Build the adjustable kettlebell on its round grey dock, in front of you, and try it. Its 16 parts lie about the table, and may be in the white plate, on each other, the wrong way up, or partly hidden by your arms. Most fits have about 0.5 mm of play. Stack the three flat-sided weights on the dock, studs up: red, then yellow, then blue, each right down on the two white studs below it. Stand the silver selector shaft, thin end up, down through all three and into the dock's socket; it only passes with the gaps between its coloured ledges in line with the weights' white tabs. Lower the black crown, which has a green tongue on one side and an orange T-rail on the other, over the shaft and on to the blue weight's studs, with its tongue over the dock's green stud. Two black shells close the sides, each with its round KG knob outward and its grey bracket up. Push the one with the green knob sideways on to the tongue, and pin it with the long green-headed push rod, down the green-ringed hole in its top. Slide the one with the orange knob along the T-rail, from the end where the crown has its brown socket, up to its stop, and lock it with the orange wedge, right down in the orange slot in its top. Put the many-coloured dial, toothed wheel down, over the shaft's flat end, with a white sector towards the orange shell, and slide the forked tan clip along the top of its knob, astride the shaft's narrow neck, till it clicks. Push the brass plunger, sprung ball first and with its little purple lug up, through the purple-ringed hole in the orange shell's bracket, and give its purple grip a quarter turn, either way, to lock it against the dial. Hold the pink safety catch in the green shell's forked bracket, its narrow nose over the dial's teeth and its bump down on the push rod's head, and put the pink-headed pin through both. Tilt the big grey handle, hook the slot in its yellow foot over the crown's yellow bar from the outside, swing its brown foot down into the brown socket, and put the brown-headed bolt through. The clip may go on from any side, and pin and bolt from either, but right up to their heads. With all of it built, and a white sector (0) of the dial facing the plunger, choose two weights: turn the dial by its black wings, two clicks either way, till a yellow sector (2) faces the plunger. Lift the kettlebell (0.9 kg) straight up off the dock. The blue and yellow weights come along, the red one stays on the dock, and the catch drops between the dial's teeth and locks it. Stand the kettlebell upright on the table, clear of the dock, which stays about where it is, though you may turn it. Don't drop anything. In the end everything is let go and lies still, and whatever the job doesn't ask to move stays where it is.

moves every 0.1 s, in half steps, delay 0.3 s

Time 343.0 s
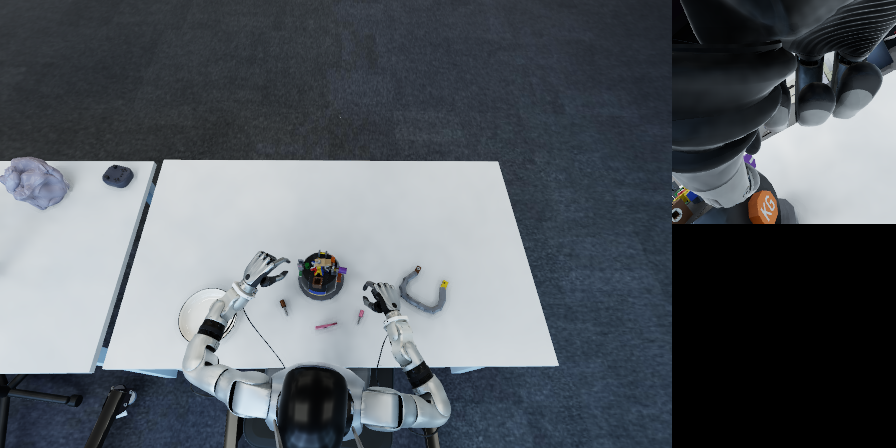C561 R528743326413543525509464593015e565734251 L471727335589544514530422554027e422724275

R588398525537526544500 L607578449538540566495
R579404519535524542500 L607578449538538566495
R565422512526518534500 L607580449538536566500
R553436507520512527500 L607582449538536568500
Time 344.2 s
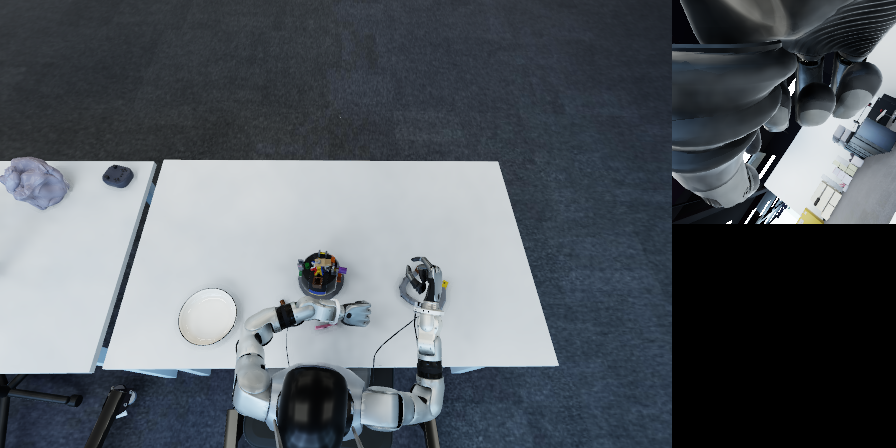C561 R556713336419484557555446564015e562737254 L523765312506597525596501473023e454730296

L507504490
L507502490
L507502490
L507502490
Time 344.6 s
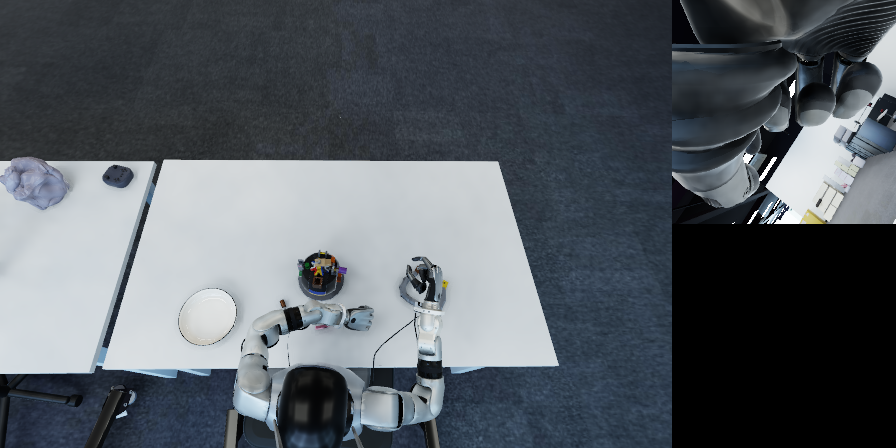C561 R556712336419483556556446564015e562737254 L523772312500596527596508473023e458731295

L505502492
L506500494
L504500496
hold
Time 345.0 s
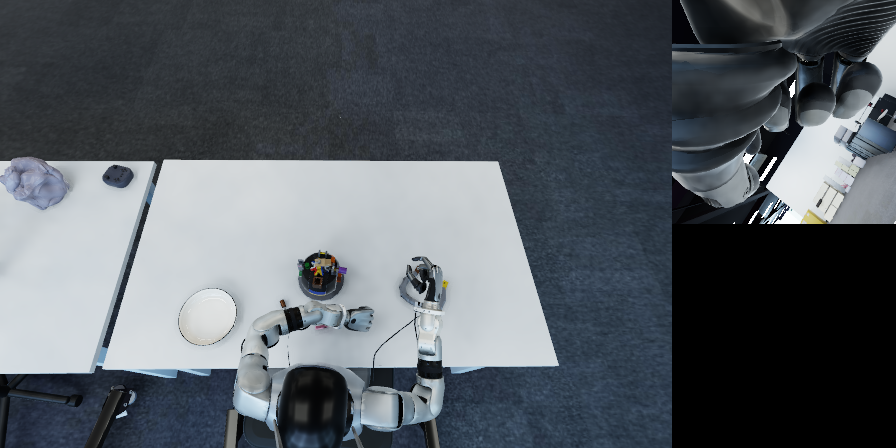C561 R556712336419483556556446564015e562737254 L524772311500596527596508472023e458731295

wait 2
L500508500
L500516500
L498524502
L496526502
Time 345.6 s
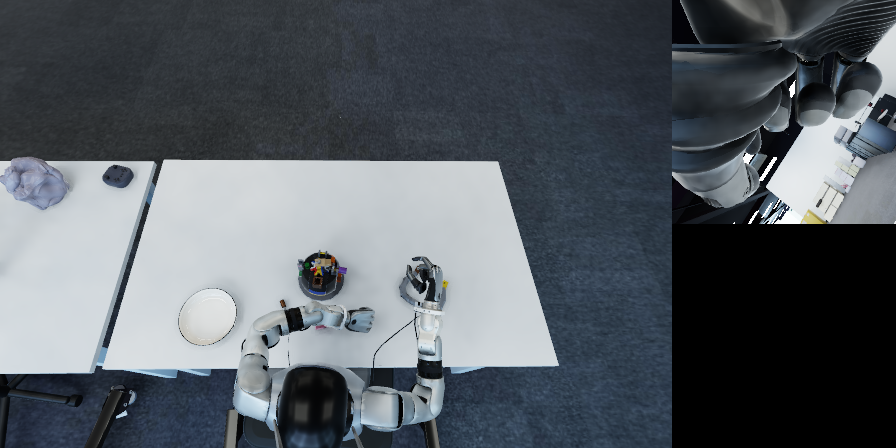C561 R556712336419483556556446563016e562737254 L524773311501596527595507471023e459731295

L496524502500498500488
L496522504500498500488
L498514504500498500489
L498506502500500502494
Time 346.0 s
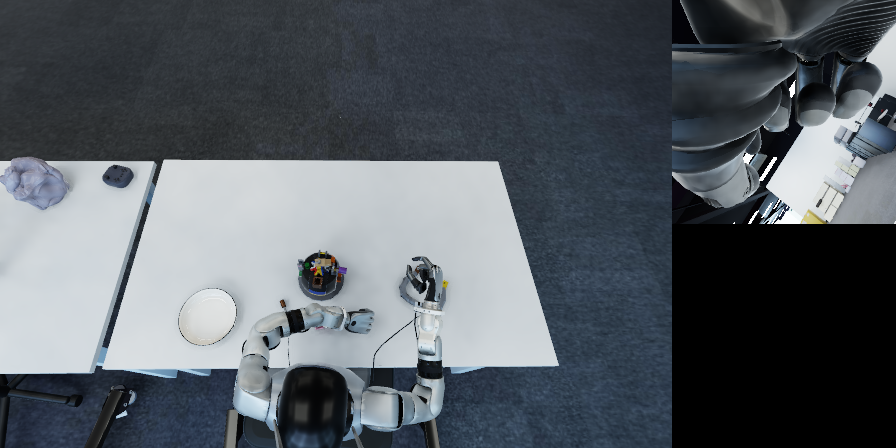C561 R556712336419483556556446563016e562737254 L524776311501596526595507471019e459732294

hold
hold
hold
L498492500
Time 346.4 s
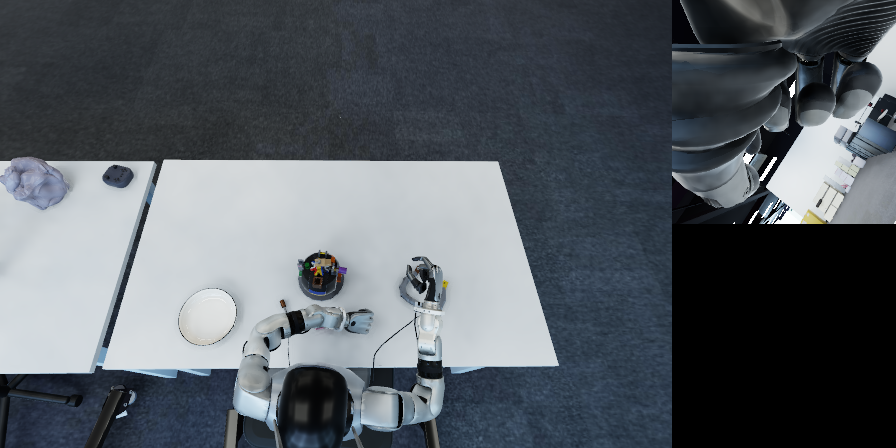C561 R556712336419483556556446563016e562737254 L524778311501596526596506472004e460733293

L498482500
L498466500
L502448502
L504460502
L504476500
L502490502
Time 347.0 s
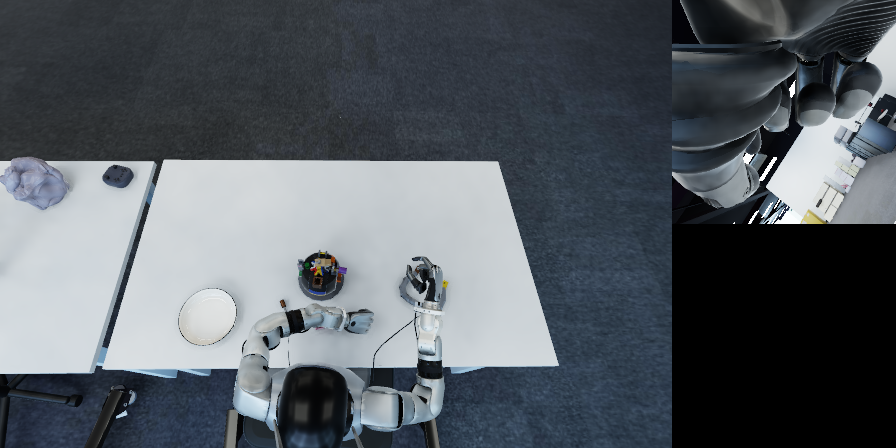C561 R556712336419483556556446563016e562737254 L523775311499596527595509471004e459732294

L504490502
L502492504
L502492504
L502494504
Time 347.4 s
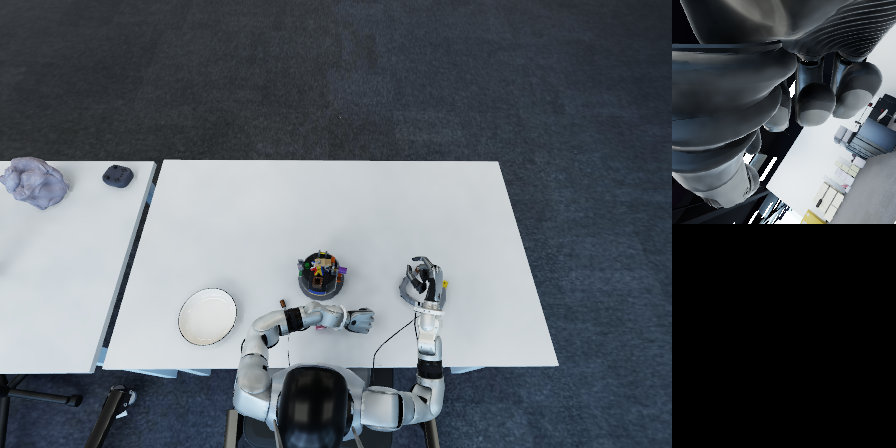C561 R556712336419483556556446563016e562737254 L524772310500596527595509471004e458731295

L500496502
hold
hold
hold
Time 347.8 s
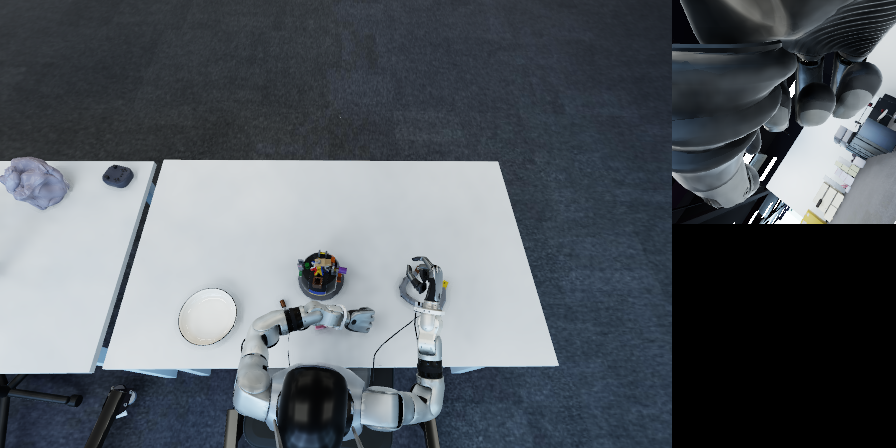C561 R556712336419483556556446563016e562737254 L524772311500596527595508471004e458731295

hold
R486508493488492501500 L500492500498508492500
R473514484478482503500 L500484500495516484500
R452528469460468506505 L496466496492528470500
R442538462446458509505 L492452493492536460500
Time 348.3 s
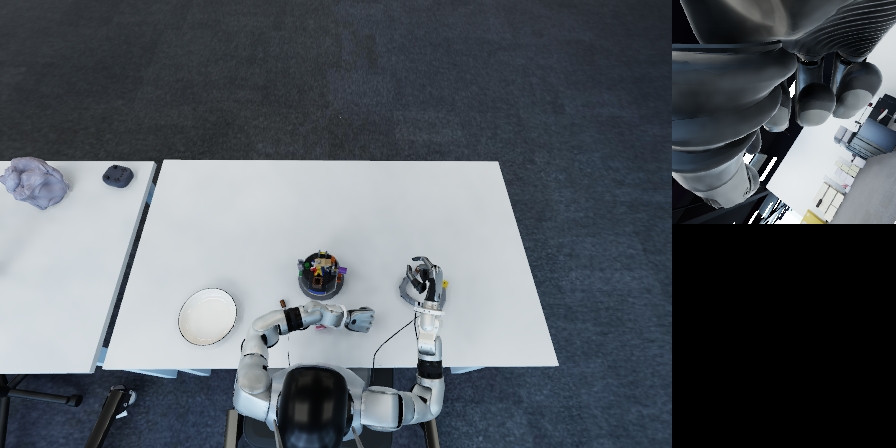C561 R556712336419483556555447564016e563736254 L524771311501596526595507470004e458731295

R435546456439454512505 L479432483493540448500
R435552452435452514500 L472416474494542442500
R439556450431454514505 L460404466494538438500
R441558450431454512505 L452402461492536438500
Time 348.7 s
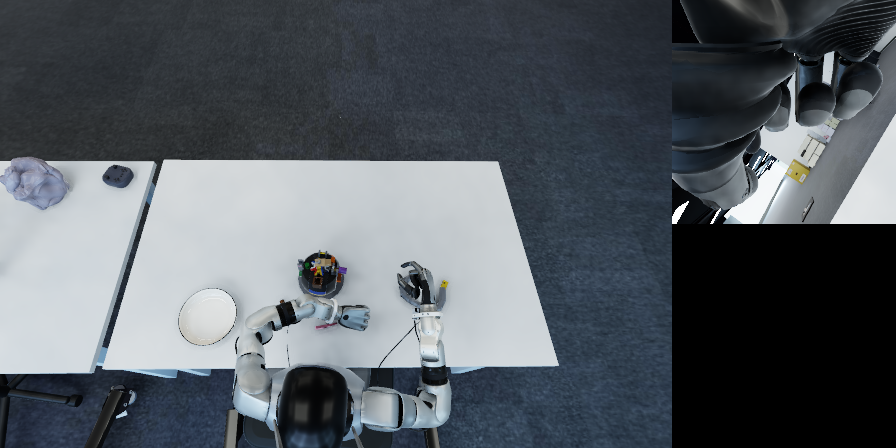C561 R548717331410493542542466584019e566733251 L522765310524595519589486456004e452728296

R443560447429454512505 L446414463491532446500
R445562445429454514500 L446424467491528454500
R451564445427456515500 L454446475492520466500
R453566445427456513500 L461462480493516476500
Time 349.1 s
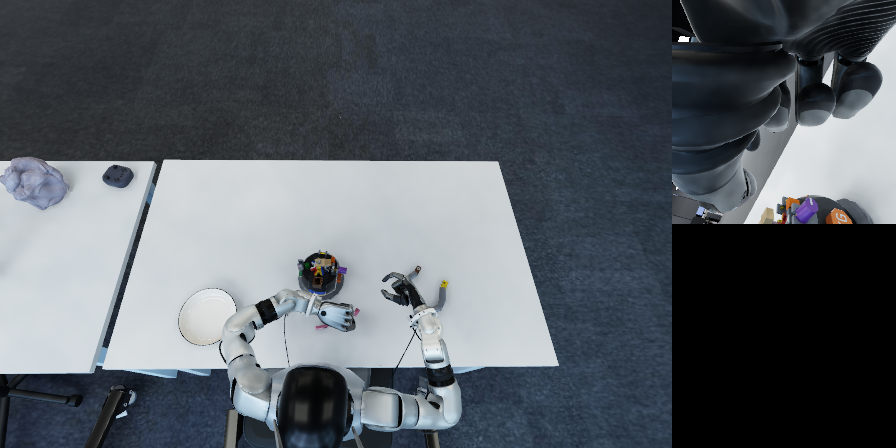C561 R537725323401499516516504599023e570727251 L514749306559581505567455441004e442725295

R457564445429456512500 L477480489495508486500
R458564442431456512500 L488494497496502494500
R465552452441462512500 L496500498
R472542462448466509500
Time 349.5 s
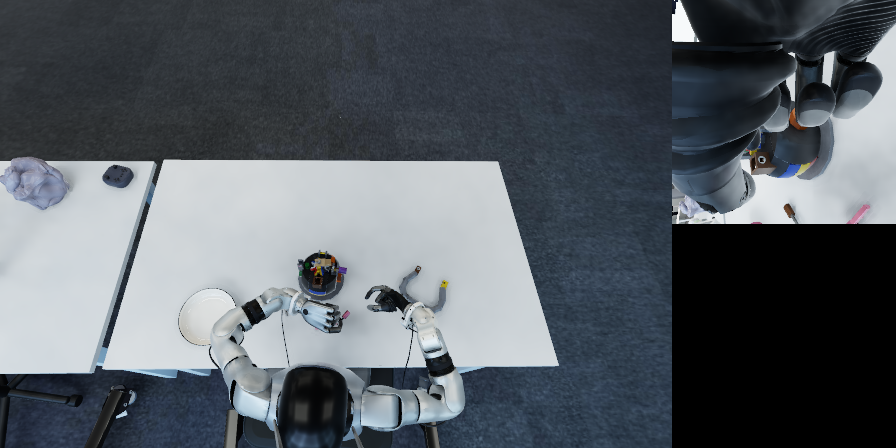C561 R527735314401493489487543589024e571723257 L506740302573568494549441436004e436723292

R471518482466480504500
R466500494480490501500 L498504502
R476494497490498501500
R488496497
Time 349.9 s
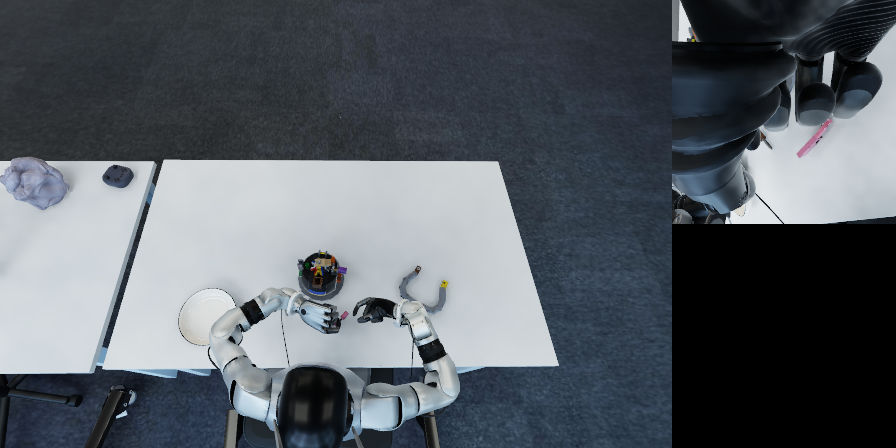C561 R520743307407480471465567566024e569724263 L505739302575566493547440436004e435723292

R496500498
hold
hold
R490494501
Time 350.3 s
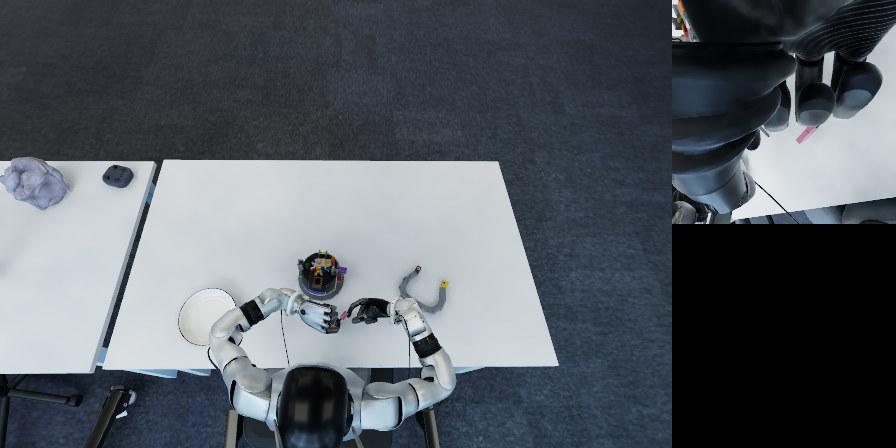C561 R516742306407479469464570561024e568724267 L505740302574566493548439436004e435723292

R482488505
R478482507498500504500
R476482507
R480486507498502504489
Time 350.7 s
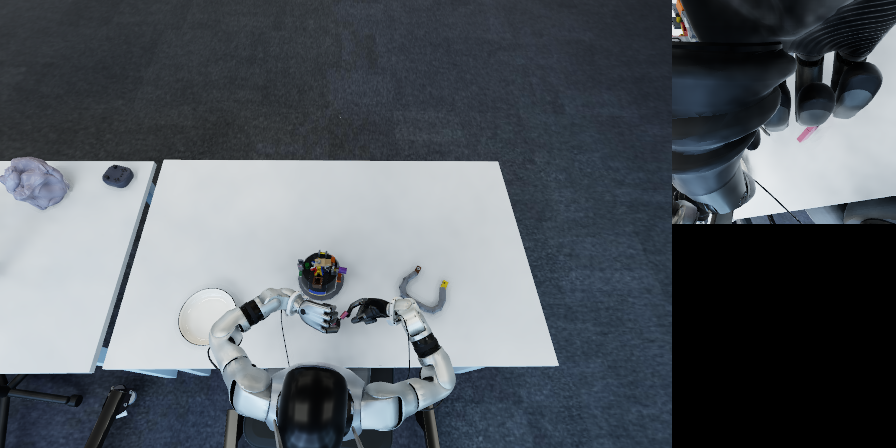C561 R515742306407478470463571561024e567725267 L505740302574566493548439437004e435723292

R482488507500502502489
R488492505
R494494502500500500485
R498496502500500500485
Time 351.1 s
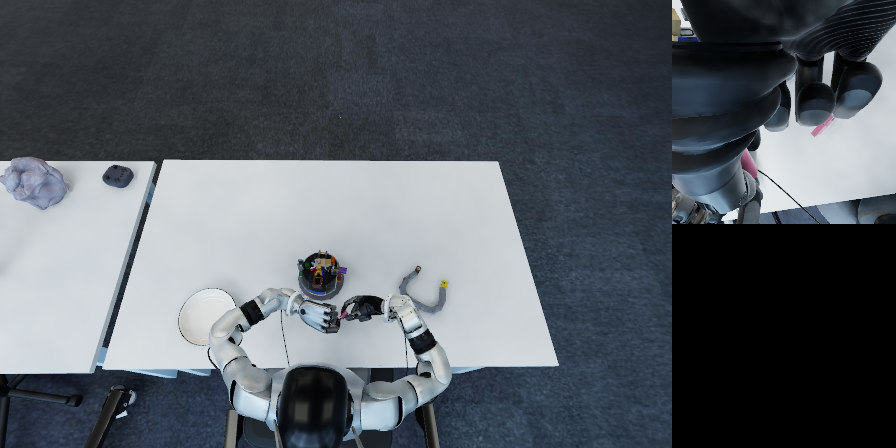C561 R512739307408476470462570560021e566725270 L505740302574566493548439437004e435723292

R500498502500500502492
R500498502500500502492
R498498502500500502492
hold
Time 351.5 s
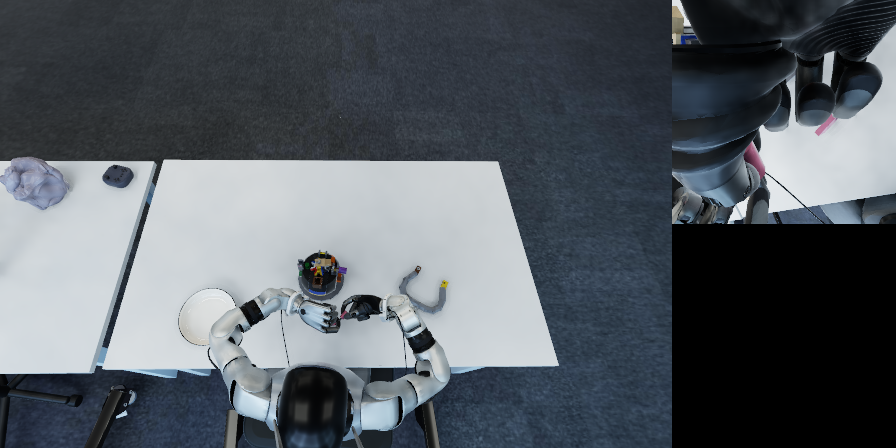C561 R511739308407476471463571560012e565725271 L505740302575566493548439437004e435723292

hold
hold
hold
L500500498500502500514
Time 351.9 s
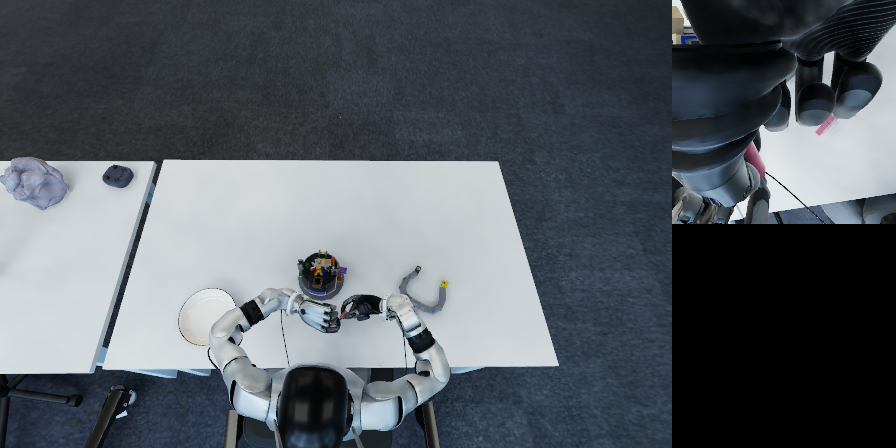C561 R511739308408476471462571560012e565725271 L505740302575566493548439437004e435723292

L500500498500502500507
hold
hold
hold
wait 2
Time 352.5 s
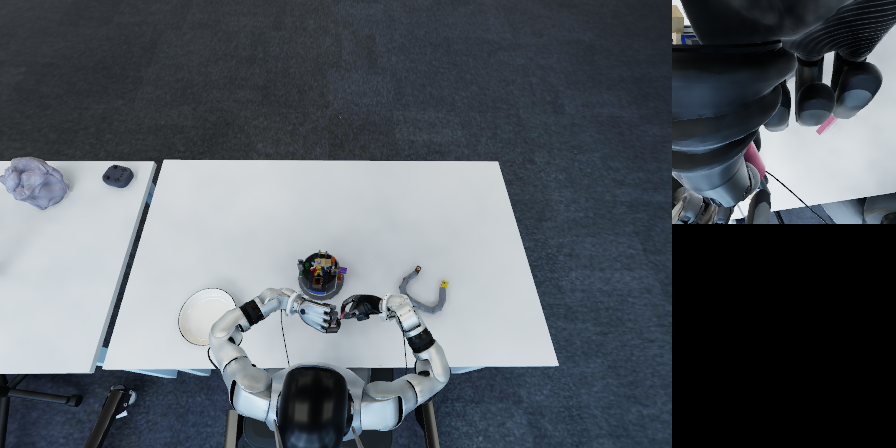C561 R510739308408475471462571560012e565725271 L505740302575566493548439437006e435723292

L496498500502500500515
L494494502502500500515
L490488505502500500507
L487484509
L481474513
L477466515
L473460516
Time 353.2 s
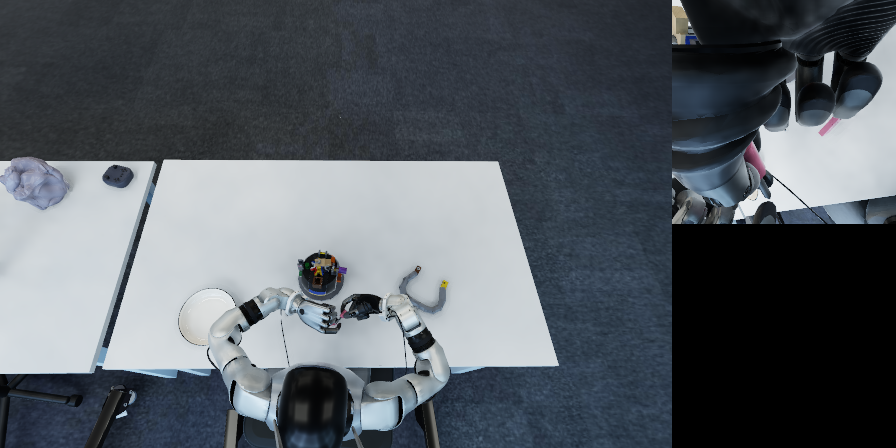C561 R510738308408475470462570561012e565725271 L504739302574567492547439436015e434723292

L471458516
L481470511
L493482508
L498490506
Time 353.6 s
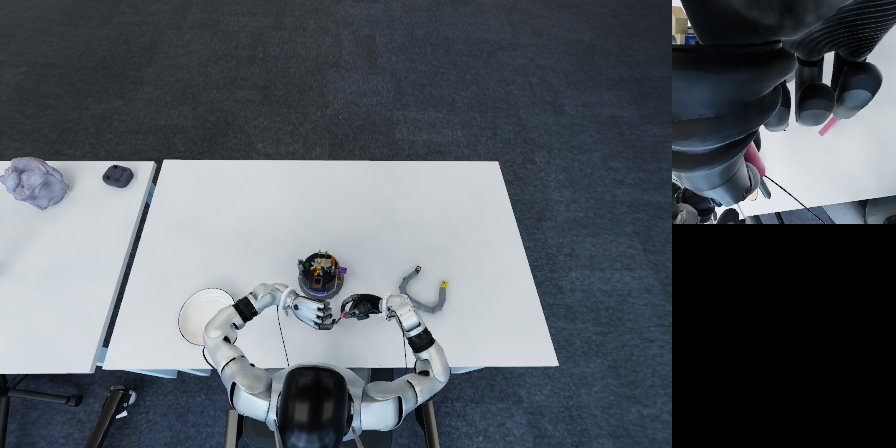C561 R510739308408475470462570561012e565725271 L500735304574567492548440436015e432719292

L498492506
L498492506
L498492506
L498494506
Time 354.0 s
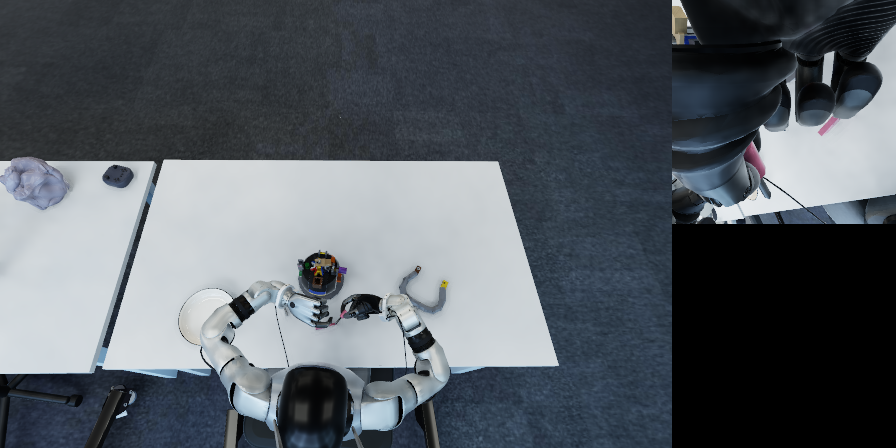C561 R510739308408475470462570560012e565725271 L498732304574567491547439436015e431718291

L498496504
hold
hold
hold
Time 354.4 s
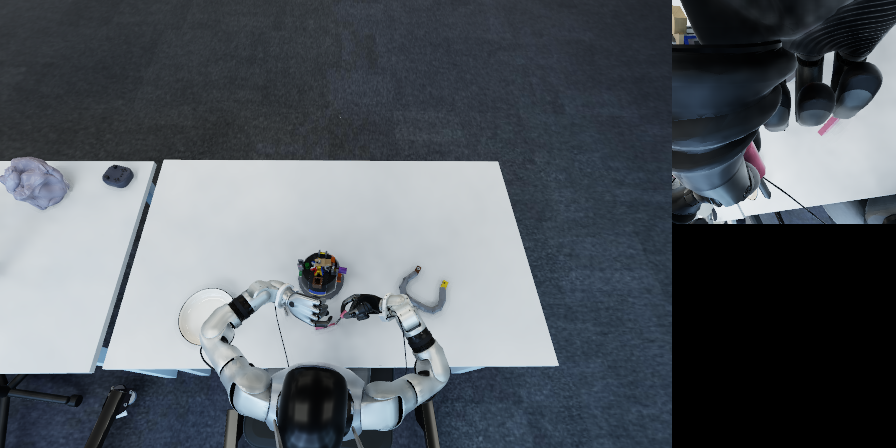C561 R510739308408475471462570560012e565725271 L498732305575566492547439436015e431717291

hold
R507502514510506497492
R512506527520514495492
R525506555540528492492
R534502572551536489492
R545494581561542488492
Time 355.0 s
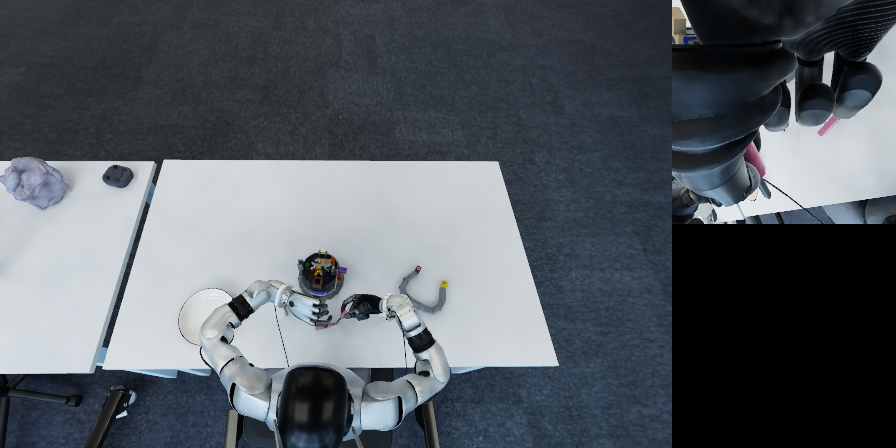C561 R511739309407476471463569562012e565726270 L498731305575566493547439436015e431717291

R551486585565546486492
R559476583565548486492
R565466578565548486492
R570454570565548486492
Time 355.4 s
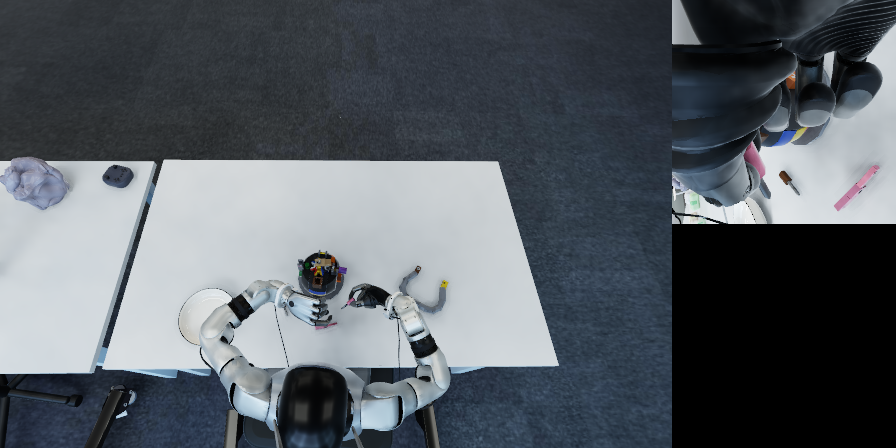C561 R517740320402488487483551584012e566728267 L498731305575566493547439436015e431717291

R576448561565548486492
R581440549565548484492
R583434539567548484492
R584426525567546486492
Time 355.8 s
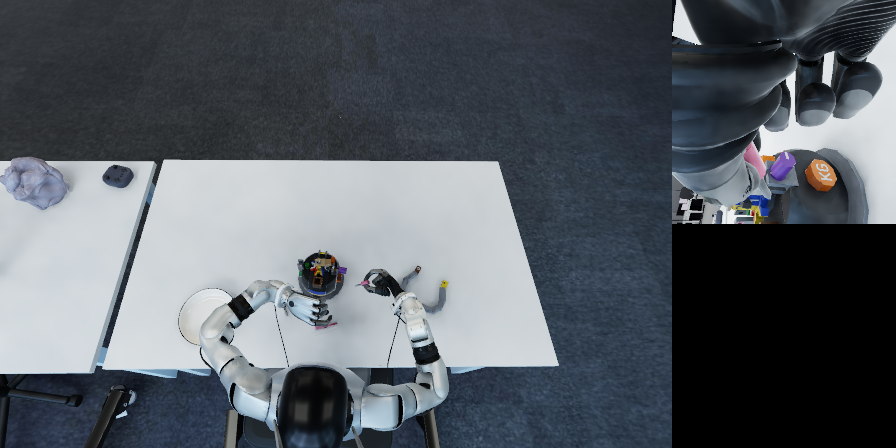C561 R528736332401496513512518598012e565731262 L498731305575566493547439436015e431717291

R581420515567544486492
R576422501561542486492
R568424492557538486492
R553436487547530489492
